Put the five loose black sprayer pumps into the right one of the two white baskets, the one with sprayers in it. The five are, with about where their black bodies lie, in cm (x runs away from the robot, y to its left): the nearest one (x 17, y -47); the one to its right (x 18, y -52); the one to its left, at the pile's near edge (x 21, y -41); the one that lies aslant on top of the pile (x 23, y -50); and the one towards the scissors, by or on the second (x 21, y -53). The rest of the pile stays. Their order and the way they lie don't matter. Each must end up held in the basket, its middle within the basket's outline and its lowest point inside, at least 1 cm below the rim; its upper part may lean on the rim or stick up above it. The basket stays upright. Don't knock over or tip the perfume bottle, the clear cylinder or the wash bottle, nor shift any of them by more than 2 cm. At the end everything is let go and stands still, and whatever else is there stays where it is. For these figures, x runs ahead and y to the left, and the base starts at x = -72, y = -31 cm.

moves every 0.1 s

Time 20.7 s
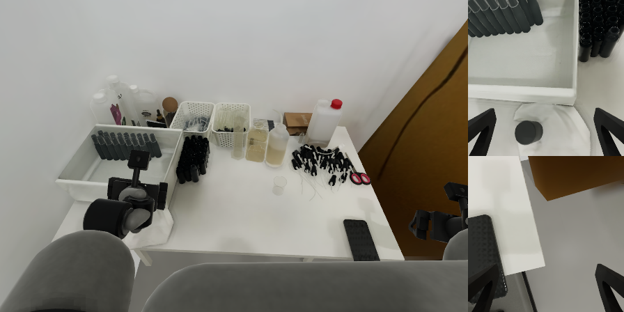C547 R628644320512591541596500473089e587602232 L438632345484566574598521502089e443604230

B517509500
B517509500
B518509500
B518509500
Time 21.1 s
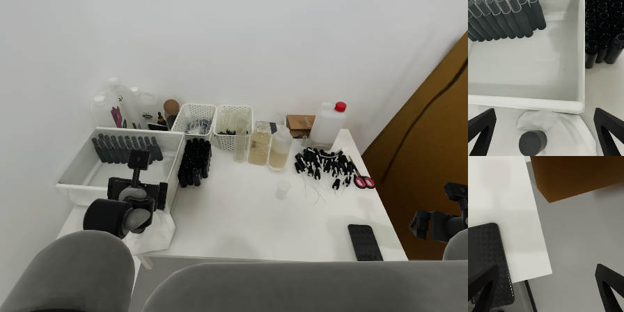C547 R628644318512591541596500472089e586602230 L438632345485566574598521502089e442604229

B518509500
B517510500
B517510500
B517510500
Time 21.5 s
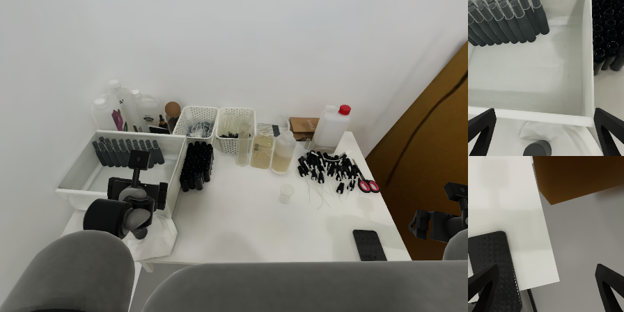C547 R630647320512591541596500473089e589605232 L440635345484566574598521503089e445607229

B517509500
B517509500
B517509500
B517509500
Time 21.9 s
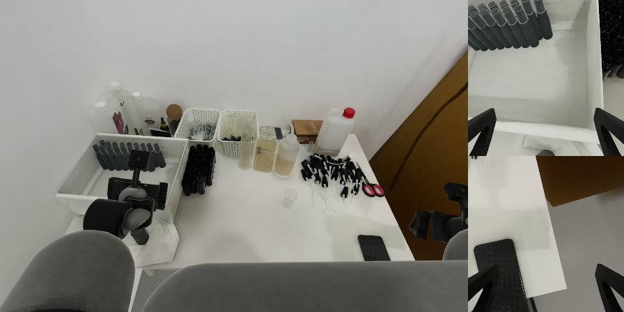C547 R631642319512591541596500473089e590600231 L440631345484566574598521502089e445602229

B517509500
B517509500
B517509500
B518510500
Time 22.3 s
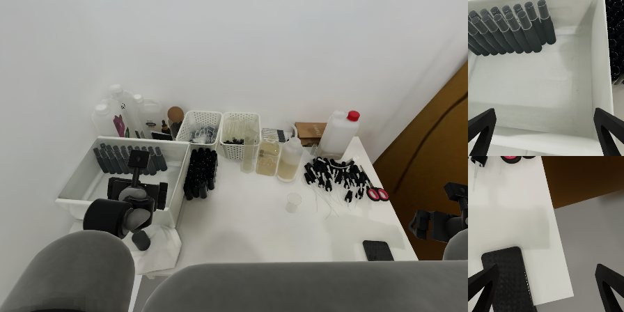C547 R625641319512591541596500472089e584599231 L435630346485566574598521502089e440602230

B518510500
B518510500
B517509500
B517509500
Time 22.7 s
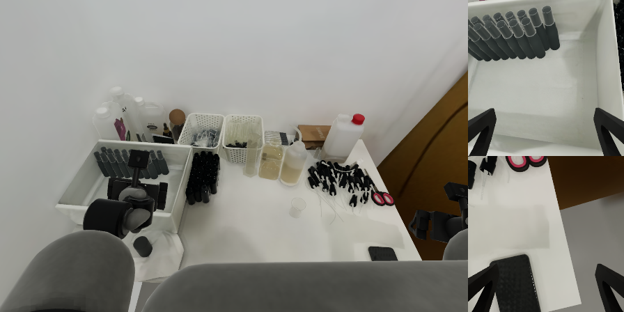C547 R630642321512591541596500473089e589600232 L440630346484566574598521503089e445602230

B517509500
B517509500
B517509500
B517509500
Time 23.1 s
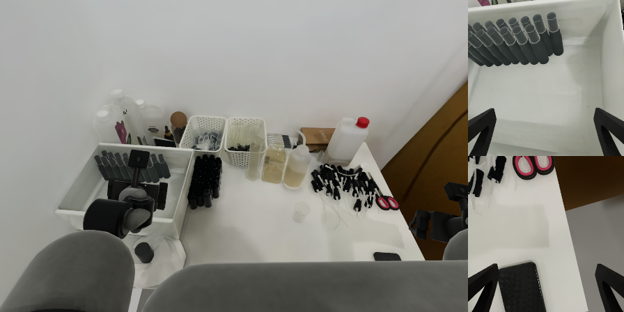C547 R628639317512591541596500472089e586597229 L438627343485566574598521502089e442599227

B517509500
B517510500
B517510500
B518510500
